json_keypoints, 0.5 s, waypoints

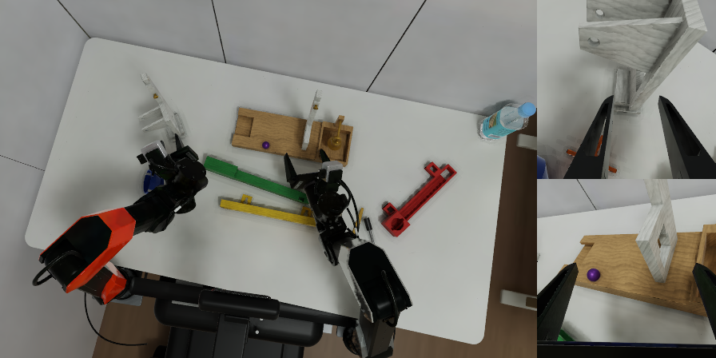R 406 -78 84, 86 47 -20, 38 -84 -39, 94. L 369 252 92, 80 46 -38, 57 -79 22, 38. Camera 163 -35 1047, 17 3 -98, 21 -98 1
{"right": {"points": [303.3, -135.2, 107.8, 384.8, -30.3, 106.0, 427.7, -126.5, 62.0]}, "left": {"points": [273.3, 196.7, 137.5, 385.6, 229.4, 98.2, 352.7, 275.4, 85.2]}}

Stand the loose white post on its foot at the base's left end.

{"right": {"points": [303.3, -135.3, 107.8, 384.8, -30.3, 105.9, 427.7, -126.5, 61.9]}, "left": {"points": [290.9, 181.6, 98.1, 403.6, 221.6, 67.4, 371.4, 270.0, 67.1]}}
